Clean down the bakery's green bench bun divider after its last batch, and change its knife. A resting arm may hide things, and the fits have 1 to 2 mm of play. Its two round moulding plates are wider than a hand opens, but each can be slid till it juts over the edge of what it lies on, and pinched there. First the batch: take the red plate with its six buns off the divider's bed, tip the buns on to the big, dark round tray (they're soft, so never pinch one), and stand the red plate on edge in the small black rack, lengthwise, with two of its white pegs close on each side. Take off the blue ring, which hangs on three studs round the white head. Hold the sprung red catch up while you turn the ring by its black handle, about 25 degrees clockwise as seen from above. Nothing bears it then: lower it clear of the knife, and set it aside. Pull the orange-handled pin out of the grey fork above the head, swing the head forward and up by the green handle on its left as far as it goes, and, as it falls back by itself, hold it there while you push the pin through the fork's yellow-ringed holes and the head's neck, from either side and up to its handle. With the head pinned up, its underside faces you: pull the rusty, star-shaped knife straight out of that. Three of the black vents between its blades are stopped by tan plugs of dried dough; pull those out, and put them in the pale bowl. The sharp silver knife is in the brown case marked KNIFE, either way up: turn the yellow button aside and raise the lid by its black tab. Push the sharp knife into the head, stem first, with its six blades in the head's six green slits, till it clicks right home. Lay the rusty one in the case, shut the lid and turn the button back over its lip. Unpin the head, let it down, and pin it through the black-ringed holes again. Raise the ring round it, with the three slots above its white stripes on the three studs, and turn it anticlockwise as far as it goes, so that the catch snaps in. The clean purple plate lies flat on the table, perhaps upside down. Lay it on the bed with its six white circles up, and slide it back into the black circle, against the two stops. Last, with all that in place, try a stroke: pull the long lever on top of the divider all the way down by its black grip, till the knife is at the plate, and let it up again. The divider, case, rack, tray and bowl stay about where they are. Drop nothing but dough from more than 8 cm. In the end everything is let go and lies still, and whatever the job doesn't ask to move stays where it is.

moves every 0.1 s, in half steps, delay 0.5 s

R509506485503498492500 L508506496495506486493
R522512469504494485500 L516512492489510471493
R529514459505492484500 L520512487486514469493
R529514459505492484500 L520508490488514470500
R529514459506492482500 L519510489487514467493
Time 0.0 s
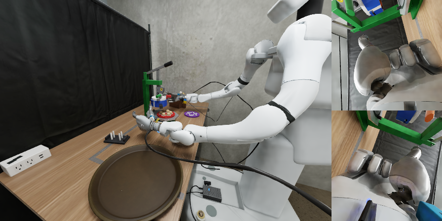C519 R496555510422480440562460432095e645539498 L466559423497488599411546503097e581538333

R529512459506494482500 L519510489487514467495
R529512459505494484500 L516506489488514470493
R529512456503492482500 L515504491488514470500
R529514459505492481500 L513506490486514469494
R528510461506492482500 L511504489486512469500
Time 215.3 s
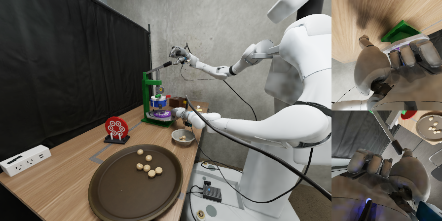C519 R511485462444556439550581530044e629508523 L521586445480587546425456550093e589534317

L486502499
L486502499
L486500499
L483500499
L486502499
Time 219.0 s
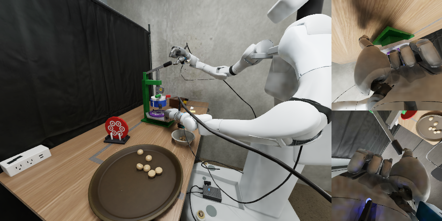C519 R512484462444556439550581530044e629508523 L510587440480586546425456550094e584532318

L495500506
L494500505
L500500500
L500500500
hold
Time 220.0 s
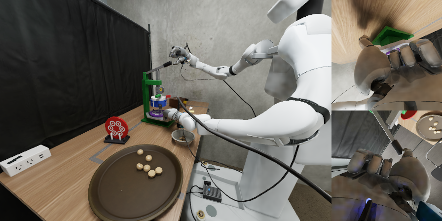C519 R512484462444556439550581530044e629508523 L509587441481586546425456550094e584532318

R473528469 L549468469
R482518481 L532452462
R490508493 L517444455
R494504498 L503442454
R496502499499500502460 L495448451501498498500
R497502500499500502460 L486452446505496496500
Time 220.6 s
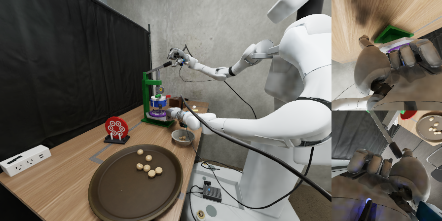C519 R507489456444557439550581530045e626511521 L515582437480586546425456549094e587529312

R499500502500500500480 L482456445505494496500
R499500502500502500479 L474468445508490493500
R498500503500502500479 L467476442512484491500
L462484441512484491500
R498498503 L460488441510482490500
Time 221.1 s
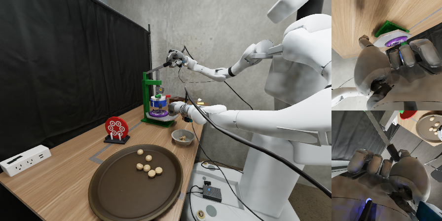C519 R506491455444556439549582530023e624512519 L516570427481586548423457548094e589520302

R498498503 L458486443513482490500
R498500503 L463488446512484491500
R498500503 L477494464506492495500
R498498503 L484494472504494495500
R498498503 L482492474506492495500
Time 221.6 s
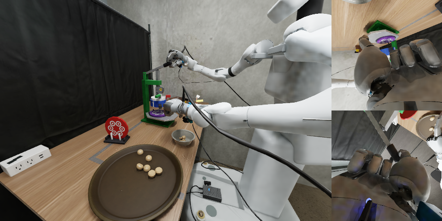C519 R506491455444556439549582530023e624512519 L509562414481582554415459534094e592512296

R498500503 L481494473505492496500e514504498
R498500503 L486496479505494496500
R498498503 L488496483505494496500
R498498503 L491496485502496497500
R498500503 L493496487502496497500
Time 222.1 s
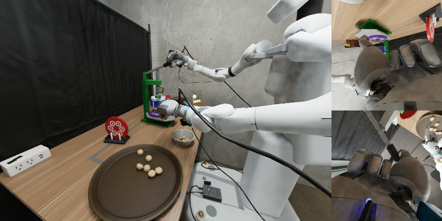C519 R506491455444556439549582530023e624512519 L501560404481579559410462521094e594509293

R498500503 L493496487
R498498503 L493498487502496497500
R498498503 L493498490
R498500503 L496500495
R498500503
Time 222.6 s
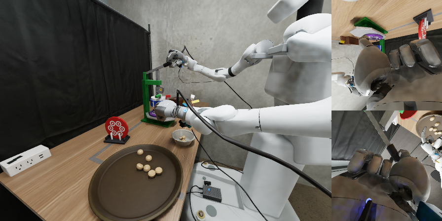C519 R506491455444556439549582530023e624512519 L498558399480577561408464515094e596510293

R498500503
R498498503
R498498503
R498498503
R498500503
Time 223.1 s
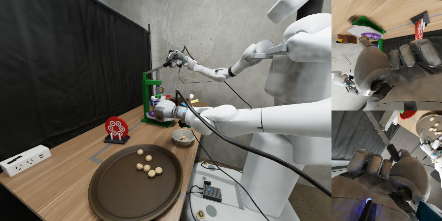C519 R506491455444556439549582530023e625512519 L496558397480577561407465512094e597509293

R498500503
R504520501504500511490
R511540499510500520490
R512556497512500524490
R512560497513500525490
R508560499513502525490
R506560499513502523490
R502560501513500523490
R500560503513500523490
R499542502507502513490
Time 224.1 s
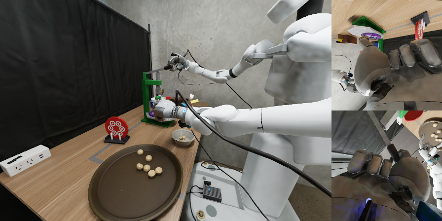C519 R508498454436551443536586536023e628516518 L496558397480577561407466512094e597509293

R498536503505502509490
R496538505507500510490
R496536505505500509490
R496532505505502506490
R496530505505502506490
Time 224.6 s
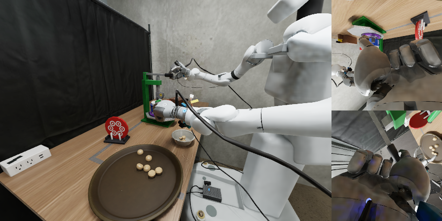C519 R509510454425541448516587546023e632522515 L496558397480577561407466512094e597509293

R496528505504500505490
R496526505505500504490
R495526504505502504490
R494526505506502505490
R496524505
